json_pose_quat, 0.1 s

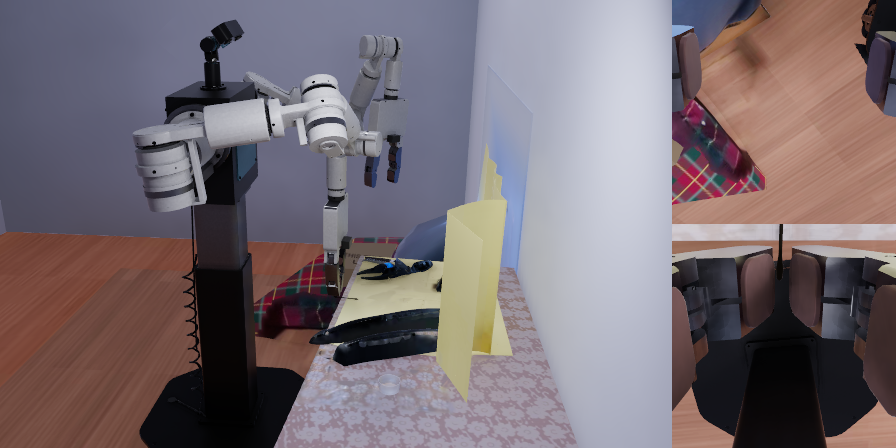R 335 -34 20, -1 0 -100, -13 -99 0, 22. L 443 432 218, -8 -4 -100, -64 -77 8, 102. Camera 523 -1774 866, -10 93 -34, 99 11 0
{"right": {"position": [0.335, -0.034, 0.020], "rotation": [0.001, 0.998, -0.067, -0.005], "gripper": 0.022}, "left": {"position": [0.443, 0.432, 0.218], "rotation": [0.031, 0.940, -0.340, -0.030], "gripper": 0.102}}

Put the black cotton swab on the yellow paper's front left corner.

{"right": {"position": [0.332, -0.033, 0.016], "rotation": [0.000, 0.997, -0.071, -0.005], "gripper": 0.043}}
